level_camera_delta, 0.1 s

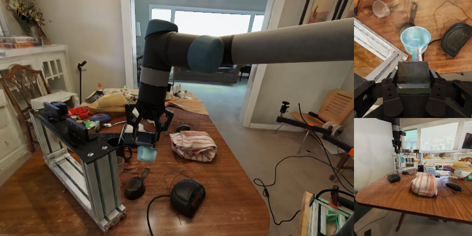R -70 278 434, -12 99 -12, 99 12 -3, 49. Camera 563, 3 44 90, 100 -8 0

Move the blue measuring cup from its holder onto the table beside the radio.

R545522461531476496460
